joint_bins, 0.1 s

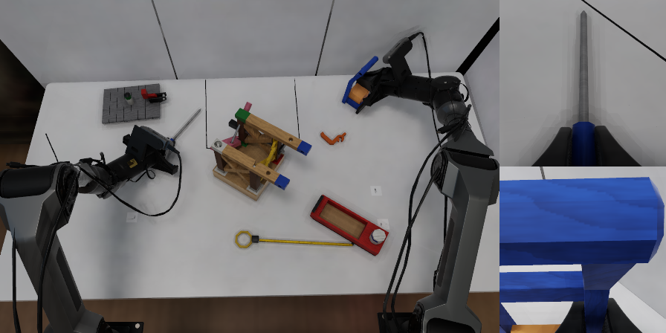R joints -14 155 -127 70 52 -100, 630 -298 55, 61 61 -50, 71 -70 0, 10. L joints 5 130 -57 51 -44 -18, 477 222 11, 69 -50 -53, -59 -81 0, 12. Camera 1 4 861, 43 1 -90, -3 -100 -2

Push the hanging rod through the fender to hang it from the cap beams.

128 125 128 126 129 132 0 128 124 129 131 130 124 0
